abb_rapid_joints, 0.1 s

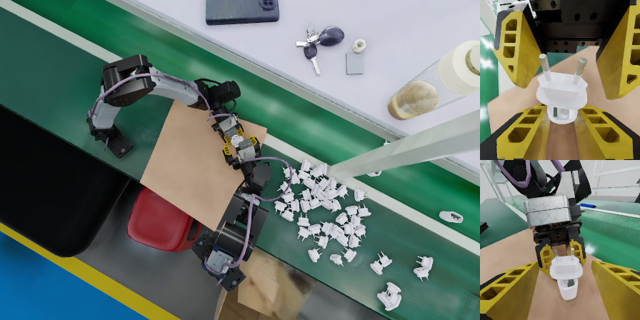R joints 22 118 34 66 -47 -12, 331 -44 71, 33 92 -21, 94 -34 -3, 74. L joints -28 127 72 -2 57 55, 337 -26 31, -14 -88 -46, -99 17 -2, 28. Camera 198 -199 967, 11 11 -99, 75 -67 0
T_ROB_R: MoveAbsJ [22.0,117.5,33.9,65.7,-46.9,-11.8], vmax, fine, tool0;
T_ROB_R: g_MoveTo 73.5;
T_ROB_L: MoveAbsJ [-28.1,127.5,71.7,-2.1,57.2,55.0], vmax, fine, tool0;
T_ROB_L: g_MoveTo 28.1;

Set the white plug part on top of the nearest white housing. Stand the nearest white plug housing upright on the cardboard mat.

T_ROB_R: MoveAbsJ [20.9,114.7,33.0,64.7,-48.0,-12.4], vmax, fine, tool0;
T_ROB_R: g_MoveTo 74.5;
T_ROB_L: MoveAbsJ [-28.2,127.3,72.3,-5.0,56.5,54.5], vmax, fine, tool0;
T_ROB_L: g_MoveTo 68.9;
